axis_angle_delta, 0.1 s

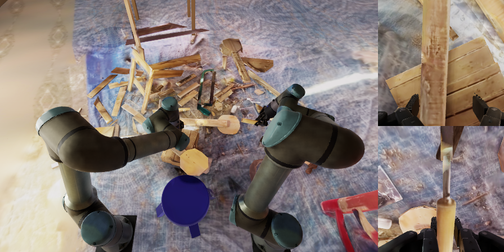R 584 -382 176, 9 33 -94, -97 25 0, 26. L 497 101 138, 0 0 -100, 78 -63 0, 77. Camera -97 -15 1152, 56 3 -83, 1 -100 -3

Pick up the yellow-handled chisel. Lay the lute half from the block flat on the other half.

right position: -0.1 0.8 1.2; rotation: -0.01 0.00 1.00 12.4; gripper: 0.0
left position: -1.6 1.6 -1.3; rotation: 0.00 -0.12 -0.99 2.7; gripper: 8.0
